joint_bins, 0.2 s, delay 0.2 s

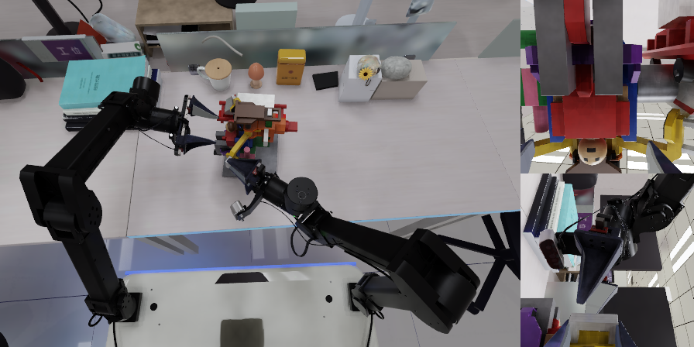R joints 44 88 33 57 -14 -89, 303 19 209, 56 83 1, 1 -2 100, 30. L joints -7 121 101 -53 74 -105, 412 71 195, -8 -96 -27, 100 -9 3, 72. Camera 32 -29 793, 39 -3 -92, -4 -100 1

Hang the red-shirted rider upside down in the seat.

128 128 128 128 128 128 0 129 114 114 143 124 143 211
